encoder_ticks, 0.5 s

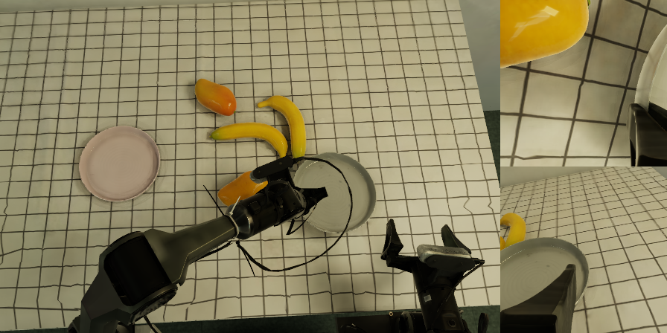R joints -5 4 0 6 20 5, 179 -303 143, 93 -5 -37, -11 -99 -13, 100. L joints -62 116 -83 9 43 -80, 260 -85 55, 23 -22 -95, 24 -93 28, 3. Camera 23 19 972, 33 -1 -94, -3 -100 0
1988,2095,2046,2120,2278,2104,100,1344,3363,1106,2152,2537,1132,3

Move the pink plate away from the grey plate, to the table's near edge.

2237,2572,1747,1990,2361,2372,82,1505,3200,1178,2086,2600,1330,0
